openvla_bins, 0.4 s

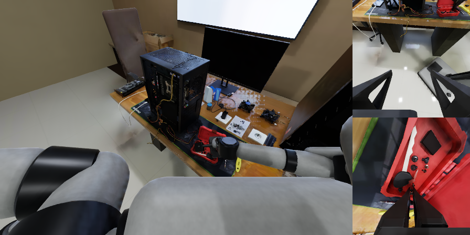R 208 186 667, 11 55 83, -1 -83 55, 5. L -336 281 488, 48 -3 88, 79 44 -42, 89. Base. Camera 634, 0 -70 -72

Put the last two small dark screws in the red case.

128 127 128 128 128 128 47 128 128 128 128 128 128 255 128 128 128
